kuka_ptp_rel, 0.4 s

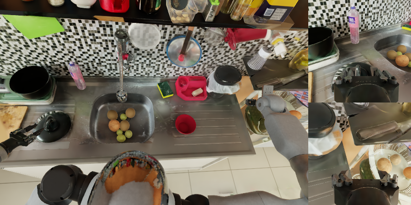R joints 69 34 -122 82 110 -41 18, 642 -560 295, 58 -31 -75, -4 -93 35, 81. L joints 149 -70 -109 -115 -52 16 55, 202 536 236, 83 -17 -53, -20 -98 0, 40. Camera -2 -3 1113, 50 2 -87, 23 -97 11

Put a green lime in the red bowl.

R: PTP_REL {A1 0.95, A2 7.05, A3 -2.14, A4 6.99, A5 2.22, A6 0.35, A7 -4.46}
R: GRIP(82.3)
L: GRIP(40.1)
